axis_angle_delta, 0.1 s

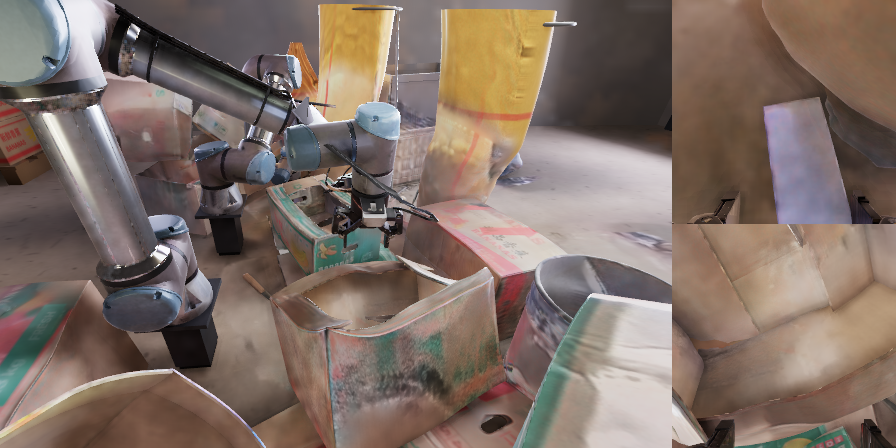R 448 -260 361, 1 20 -98, -100 9 1, 88. L 256 618 6, 3 24 -97, 99 -14 0, 78. Camera 328 -871 803, 7 85 -53, 100 -9 0

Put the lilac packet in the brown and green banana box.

right position: 0.0 0.0 0.0; rotation: -0.19 0.08 -0.98 0.1
left position: -0.5 -0.2 0.0; rotation: -0.38 0.22 -0.90 1.6; gripper: 7.8
